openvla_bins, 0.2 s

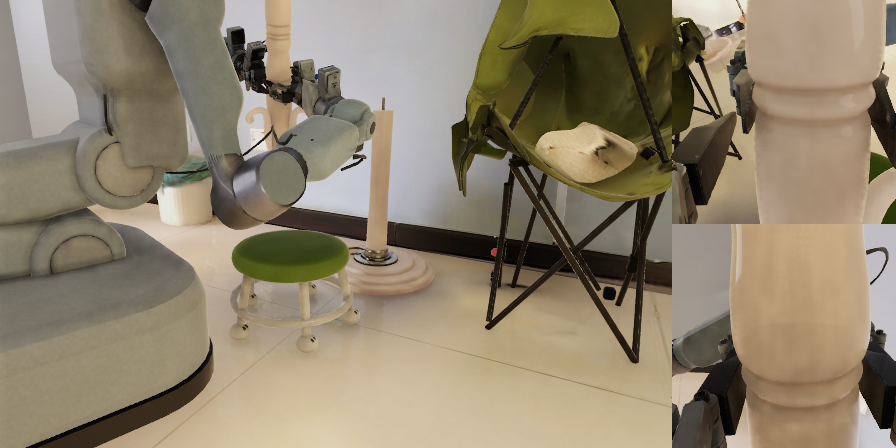R -148 -354 1171, -61 -49 62, 79 -36 49, 60. L -130 -331 1166, 61 49 -62, -79 36 -49, 82. Camera 591, 1 -96 -29

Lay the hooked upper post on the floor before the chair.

128 129 128 128 128 128 49 128 128 128 129 128 128 210
